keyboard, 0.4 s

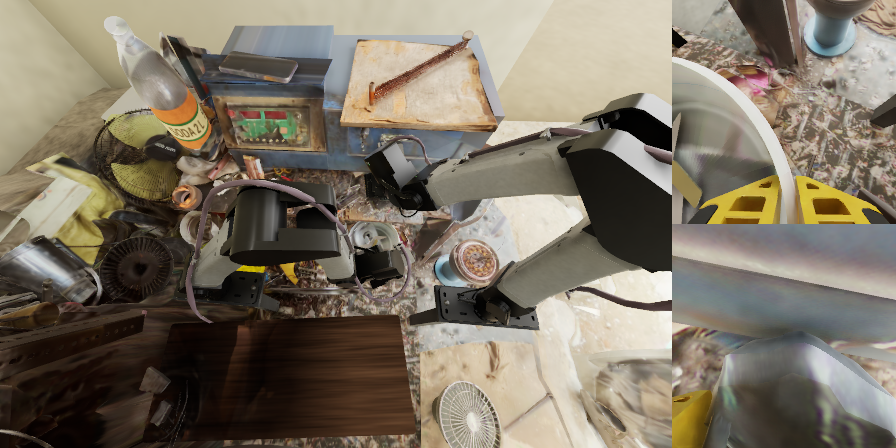R 122 521 385, 2 71 71, 99 -10 7, 71. L 127 672 192, 53 78 34, 38 14 -92, 6. Camera 586, -3 90 44, 100 4 0

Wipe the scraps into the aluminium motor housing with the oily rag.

R> a44 f2 s1 i2 e1 x13 L> a31 r2 w4 q4 j1 x6
